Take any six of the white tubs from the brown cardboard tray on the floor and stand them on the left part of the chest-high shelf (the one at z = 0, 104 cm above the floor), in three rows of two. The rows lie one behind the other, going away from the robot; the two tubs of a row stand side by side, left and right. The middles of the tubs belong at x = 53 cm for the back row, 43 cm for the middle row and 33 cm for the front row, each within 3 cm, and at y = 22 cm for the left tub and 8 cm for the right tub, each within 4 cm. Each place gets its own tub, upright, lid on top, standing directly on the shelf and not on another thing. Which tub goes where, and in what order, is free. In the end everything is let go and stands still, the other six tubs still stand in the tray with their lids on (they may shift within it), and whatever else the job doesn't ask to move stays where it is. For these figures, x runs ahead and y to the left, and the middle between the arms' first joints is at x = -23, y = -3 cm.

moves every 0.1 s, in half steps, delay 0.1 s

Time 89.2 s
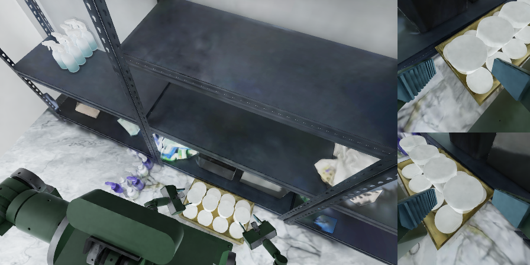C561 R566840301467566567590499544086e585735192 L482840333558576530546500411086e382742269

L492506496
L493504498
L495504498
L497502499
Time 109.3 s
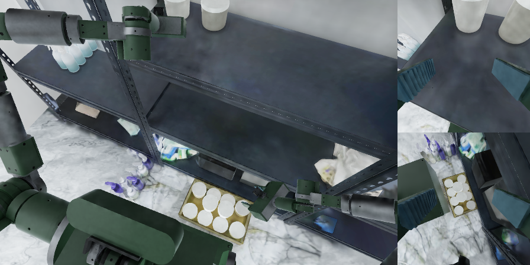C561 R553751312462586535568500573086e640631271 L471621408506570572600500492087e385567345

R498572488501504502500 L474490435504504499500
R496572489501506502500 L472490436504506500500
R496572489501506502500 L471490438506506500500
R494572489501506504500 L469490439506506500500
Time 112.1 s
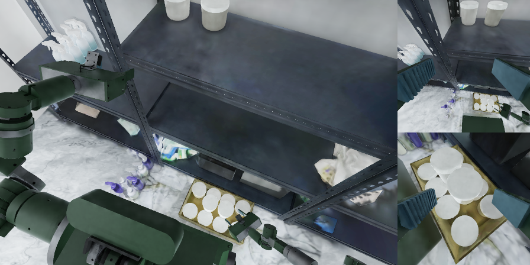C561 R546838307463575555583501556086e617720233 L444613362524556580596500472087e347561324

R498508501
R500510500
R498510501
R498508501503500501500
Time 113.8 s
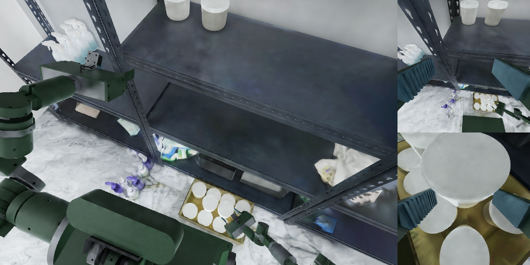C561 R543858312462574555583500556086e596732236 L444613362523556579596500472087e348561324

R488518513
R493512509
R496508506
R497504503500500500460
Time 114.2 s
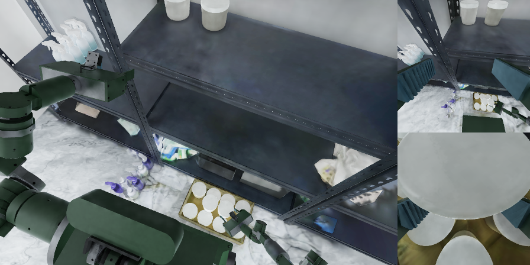C561 R541862315462574555583500556086e589734240 L444613362523556579596500472087e348561324

R498500501500500500460
R500500500500500500460
R500500500500500500460
R500500500500500500460
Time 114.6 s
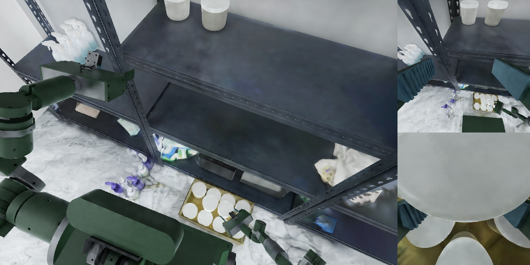C561 R541862315462574555583500556084e589734240 L444613362523556579596500472087e348561324

R502486499
R500472500
R498454501
R504444499
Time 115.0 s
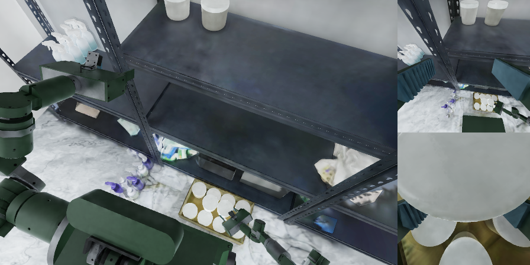C561 R540858316462574555583500556084e594732240 L444613362523556579596500472087e348561324

R502420499
R503400501
R504390505
R505390507500498500490
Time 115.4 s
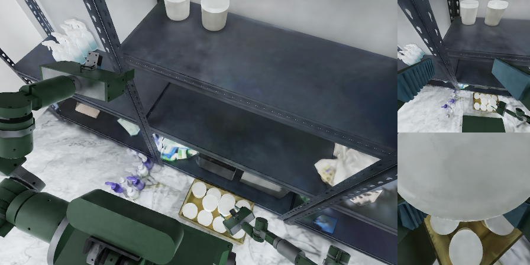C561 R539840315462574555582500557084e610723241 L444613362523556579596500472087e348561324

R505404507503496501490
R503418509
R501458504
R501488504
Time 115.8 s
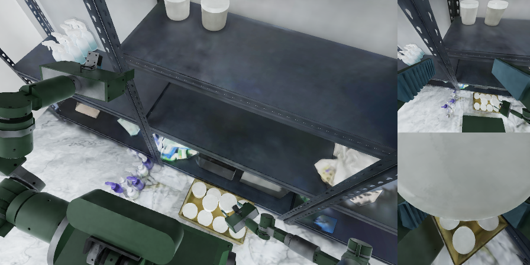C561 R540822316460574555582501558084e622712245 L444613362523556579596500472087e348561324

hold
hold
hold
R498460501
R498422505500498500490
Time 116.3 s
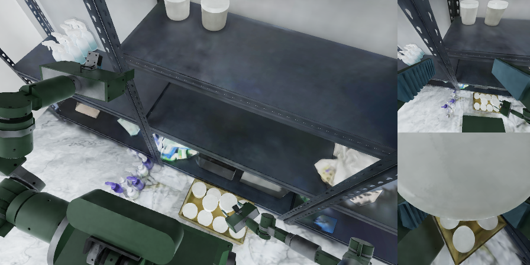C561 R540820316461574555582501558084e624710246 L444613362523556579596500472087e348561324

R500396511503494501490
R502386512503494501490
R502380512
R502380512503496501490
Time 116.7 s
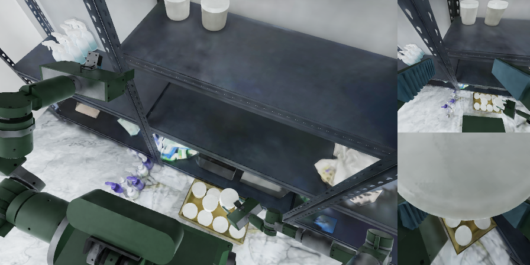C561 R539799317458573554580501560084e633697251 L444613362523556579596500472087e348561324

R500382513503494501490
R501382515502494499490
R501382515502494499490
R501380515503494501490
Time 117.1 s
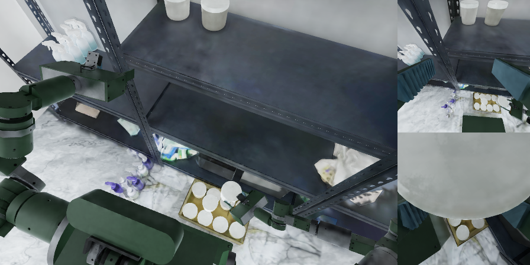C561 R539775319455572553577501564084e640680257 L444613362523556579596500472087e348561324

R501380515
R502380516503496501490
R501380515503494501490
R501380515502494499490
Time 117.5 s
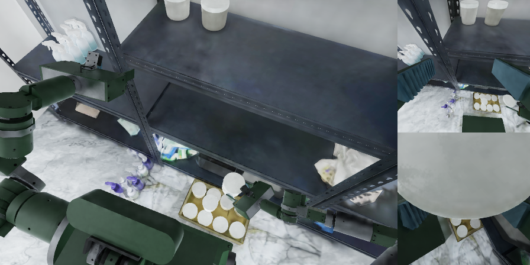C561 R539750321453572551575502566084e644660261 L444613362523556579596500472087e348561324

R499380513
R498380511502496499490
R497380510
R495378510502496499490
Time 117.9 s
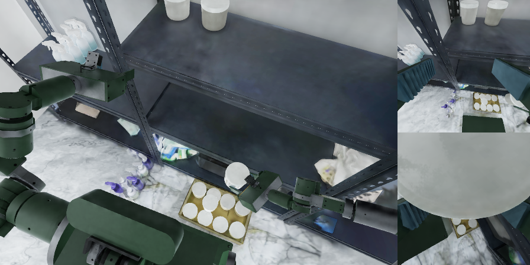C561 R539726323452572550573501568084e645635262 L444613362523556579596500472087e348561324

R490378508
R488378509
R487380505503502501490
R484380502
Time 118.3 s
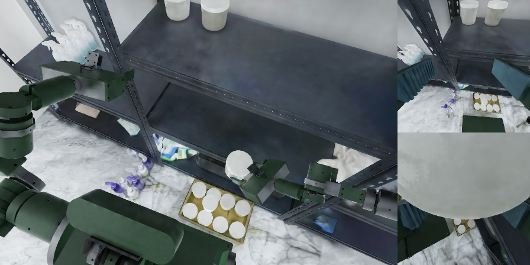C561 R537701324451571550572501569084e641611259 L444613362523556579596500472087e348561324

R481382501502504499490
R479382501
R477382502502504499490
R477382502
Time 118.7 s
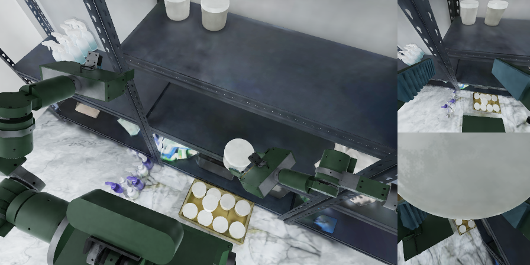C561 R532677323452571551574501568084e636594251 L444613362523556579596500472087e348561324

R474382505500504500490
R471382509e476458481
R469384516
R470386522503498501490
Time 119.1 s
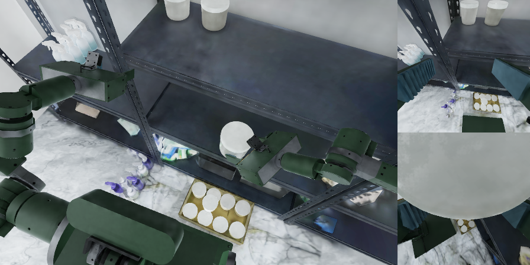C561 R527653325454572552575501566084e632586246 L444613362523556579596500472087e348561324

R467394538502492499490
R467400550500486500490
R467420567499486503490
R470440579499488503490
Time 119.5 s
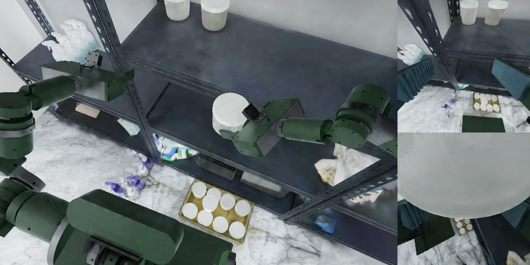C561 R521631334450571550570500571084e626582252 L444613362523556579596500472087e348561324

R477464577500492500490
R481478569
R484484566
R484488568498502501490
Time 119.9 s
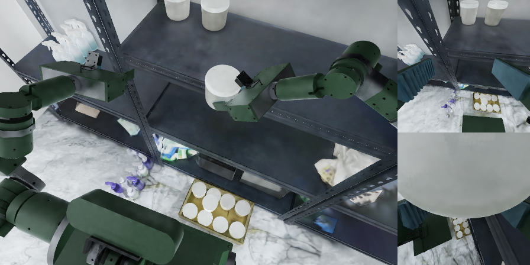C561 R517623350448571547567500574084e620584265 L444613362523556579596500472087e348561324

R484492568498506501490
R484492568500506500490
R487494569500508500490
R488498571500510500490
